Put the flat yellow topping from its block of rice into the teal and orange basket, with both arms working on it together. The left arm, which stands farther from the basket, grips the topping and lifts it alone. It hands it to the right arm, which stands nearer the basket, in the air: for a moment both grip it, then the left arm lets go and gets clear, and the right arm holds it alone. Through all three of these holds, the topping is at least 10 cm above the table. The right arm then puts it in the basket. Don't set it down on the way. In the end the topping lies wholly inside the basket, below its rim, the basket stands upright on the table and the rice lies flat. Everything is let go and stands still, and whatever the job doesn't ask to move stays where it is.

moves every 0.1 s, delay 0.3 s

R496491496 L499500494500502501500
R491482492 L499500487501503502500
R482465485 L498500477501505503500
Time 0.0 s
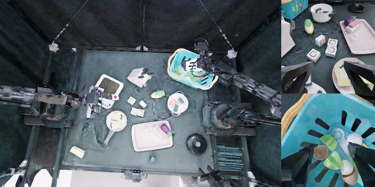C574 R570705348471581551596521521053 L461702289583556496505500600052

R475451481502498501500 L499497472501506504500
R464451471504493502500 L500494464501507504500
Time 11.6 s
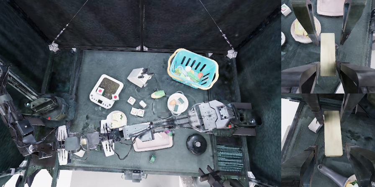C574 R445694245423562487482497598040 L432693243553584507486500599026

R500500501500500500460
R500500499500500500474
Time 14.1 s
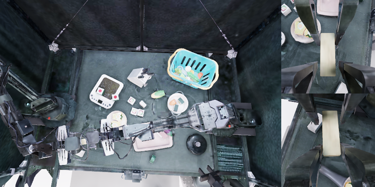C574 R444694246423562488482497598026 L432693243553584507486500599036

L492492499500500500516
L486485498500500500516
L475474493500501500510
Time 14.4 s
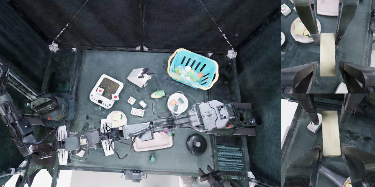C574 R444694246423562488482497598026 L432694243553584507486500599036

L468467491
R510500508500501499490 L466465491
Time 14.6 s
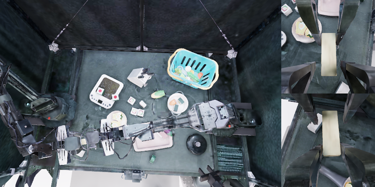C574 R444694246423562488482497598026 L431692243553584508486499599046

R519500514500502498490 L467465492
R534496525499505497490 L474473494
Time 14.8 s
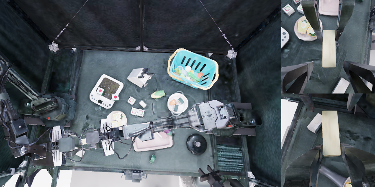C574 R444694246423562488482497598026 L427688242553584509486499599051

R542490535499507496490 L480480496
R550490543499507495490 L489489498
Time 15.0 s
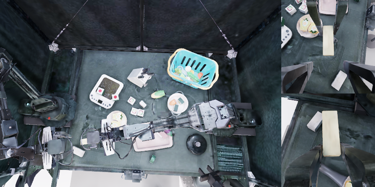C574 R446696246423563488482497598026 L421682241554584509486499599051

R556493545500507494490 L494494499
R558496545499508494490 L498498500
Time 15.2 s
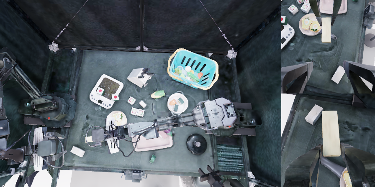C574 R450696248424565489484498599026 L418678240554584509486498599051

R559497544500508493490 L499498499
R559499544499508493490 L499498499
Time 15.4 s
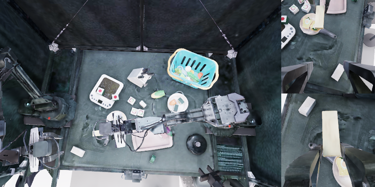C574 R461694257426567493489499599026 L415676240554584509486499599051

R560501544499508492490 L499499499
R561502545499508492490
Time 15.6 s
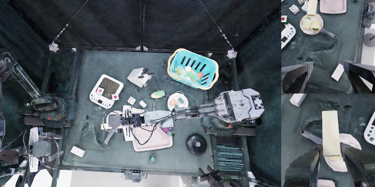C574 R471693264428570496494500600026 L415676240554584509486499599051

R561504543500507492490
R561505543499507491490
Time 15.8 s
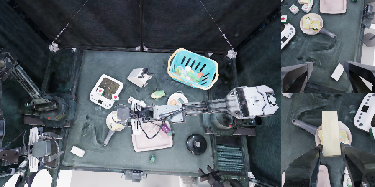C574 R481692271431572499499501600026 L415676240554584508486499599051

R561505543499508491490
R562507543499508490490
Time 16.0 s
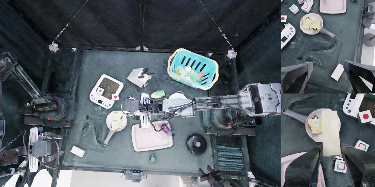C574 R491691279434575501504501600026 L415675240554584508486499599051

R562508543499508491490
R561509541499507490490
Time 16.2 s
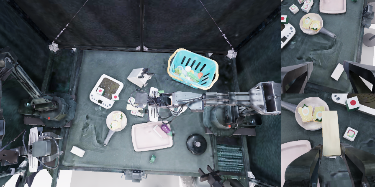C574 R499690284436576503506501600026 L415675240554584508486499599051

R561509542498508490490
R561509540497508490490
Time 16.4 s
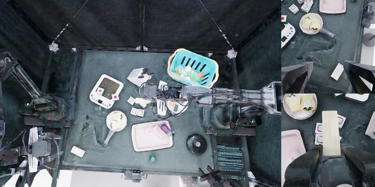C574 R512689293440580507513501599026 L415675240554584508486499599051

R561509540497508490490
R561509540497508490490
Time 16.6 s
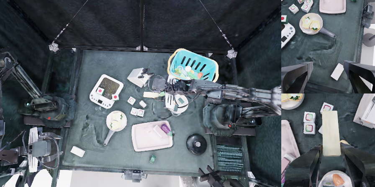C574 R522689301443582510517500599026 L415675240554584508486499599051

R561510538497508490490
R560510538496508491490
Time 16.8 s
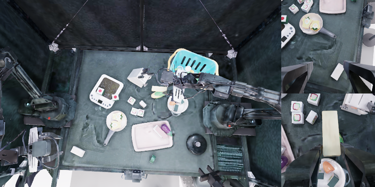C574 R533688308448584512522500598026 L415675240554584508486499599051

R560510537496508491490
R559509537495508491490
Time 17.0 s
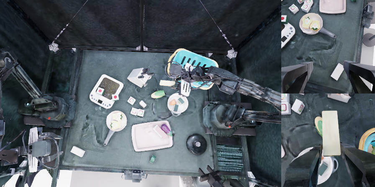C574 R543688315452587514526499596026 L415675240554584508486499599051

R558508537495508491490
R553517535495507492490
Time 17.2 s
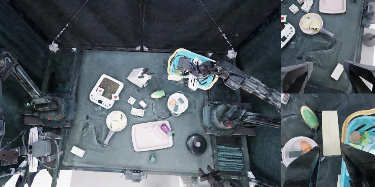C574 R551688321455588516529498596026 L415675240554584508486499599051

R547525533496507493490
R531541521496505496490
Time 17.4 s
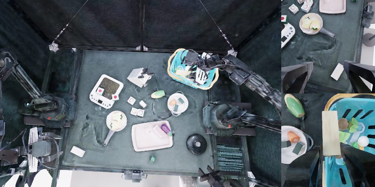C574 R562688327460590517534497594026 L415675240554584508486499599051

R518554510496503497490
R507560501496501499490
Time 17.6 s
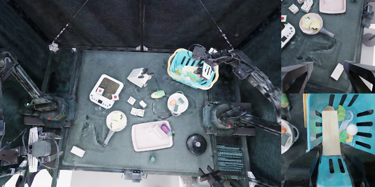C574 R574690335466592518539496592026 L415675240554584508486499599051

R503560497496500499490
R502551494496500499490
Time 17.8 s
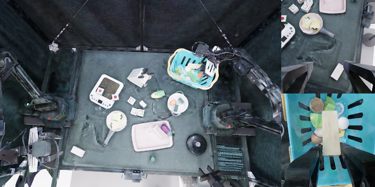C574 R579693339469593520542495591026 L415675240554584508486499599051

R502543493495501499490
R502535493495501499490
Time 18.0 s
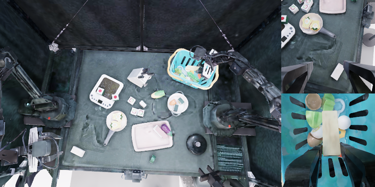C574 R580704341469593519541495591026 L415675240554584508486499599051

R501530492496500500490
R501522492496500500490
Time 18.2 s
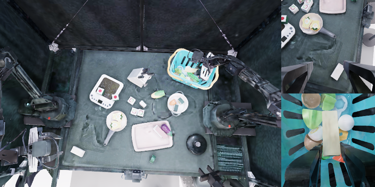C574 R580711341469593519542495591026 L415675240554584508486499599051

R502515492496500499490
R502512491495500499490
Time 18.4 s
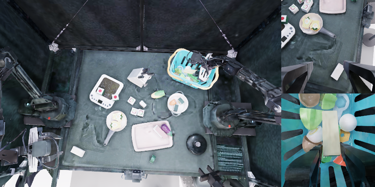C574 R580715341469593519542495591026 L415675240554584508486499599051

R503511491495500499490
R502511491496500499490
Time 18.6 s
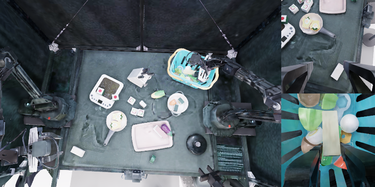C574 R580718341469593519542495591026 L415675240554584508486499599051

R502511491496500499490
R502508493497500499490
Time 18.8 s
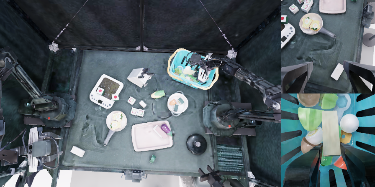C574 R580718341469593519542495591026 L415675240554584508486499599051

R500504496
R500502498
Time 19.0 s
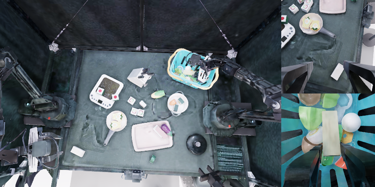C574 R581719340469593518542496591026 L415675240554584508486499599051

R501502497
R501501498
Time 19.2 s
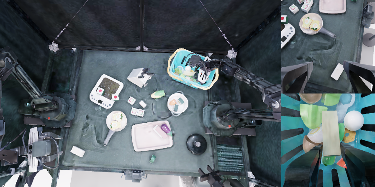C574 R581720340469594517542497591026 L415675240554584508486499599051

R501501498
R500501498
R500501499
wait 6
R500500499499500500514
R500500499500500500513
R500500499500499500511
R499497503
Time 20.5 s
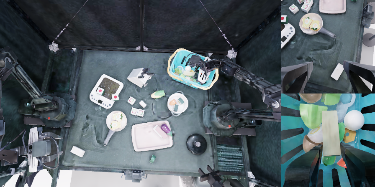C574 R581720340470594517542497591026 L415675240554584508486499599051

R500497504
R500497504
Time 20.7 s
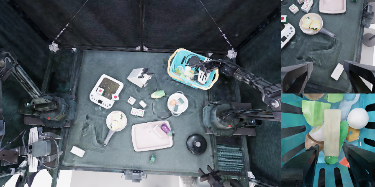C574 R581721338470594515541499591036 L415675240554584508486499599051

R499497504
R500491503
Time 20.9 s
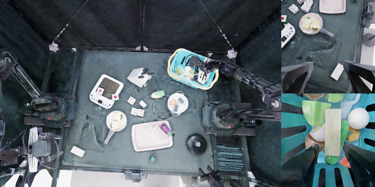C574 R581721338470594515541499591037 L415675240554584508486499599051

R502485502
R504472502
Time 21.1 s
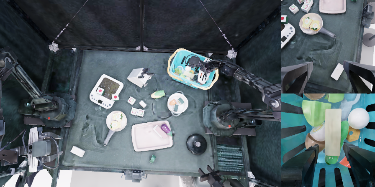C574 R581721338470594515541499591037 L415675240554584508486499599051

R506463501
R508453500500501500515
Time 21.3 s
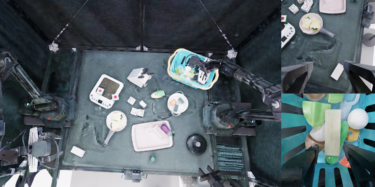C574 R581721338470594515541499591037 L415675240554584508486499599051

R509448500501501500515
R510451500501501500509
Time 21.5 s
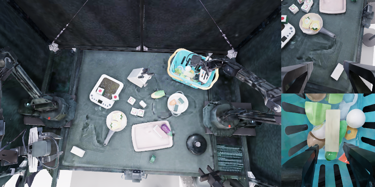C574 R581715338470594515541498591037 L415675240554584508486499599051

R509455500
R506466501
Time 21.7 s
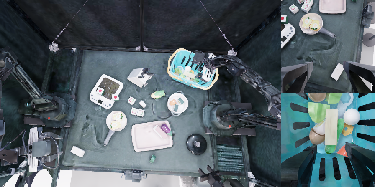C574 R582707337470594515541499591047 L415675240554584508486499599051

R505474502
R503485502
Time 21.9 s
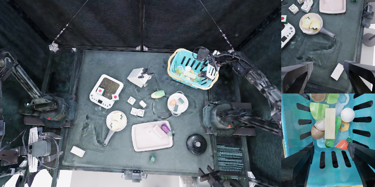C574 R584699337470594515541498591052 L415675240554584508486499599051

R502493502
R502497504
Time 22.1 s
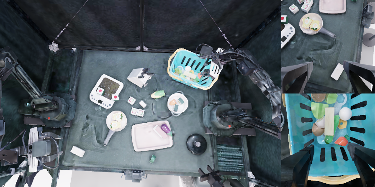C574 R585694336470594516541498591052 L415675240554584508486499599051

R501497504
R501497503
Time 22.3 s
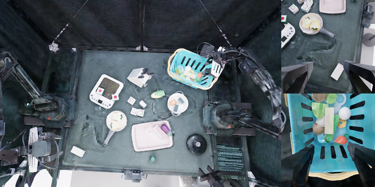C574 R585692336470594515541498591052 L415675240554584508486499599051

R501497503
R501499503
hold
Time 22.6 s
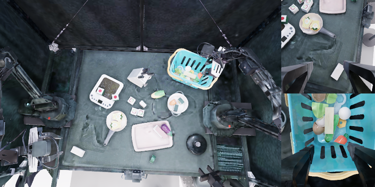C574 R585691336470594516541498591052 L415675240554584508486499599051

hold
hold
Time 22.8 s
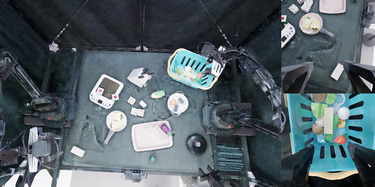C574 R585691337470594516541498591052 L415675240554584508486499599051

hold
hold
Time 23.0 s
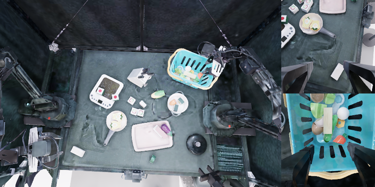C574 R586691337470594516542498591052 L415675240554584508486499599051

hold
hold
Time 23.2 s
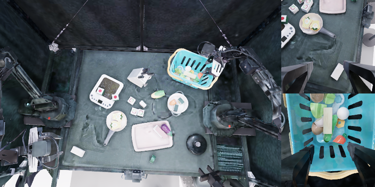C574 R586691337470594516542498591052 L415675240554584508486499599051

hold
hold
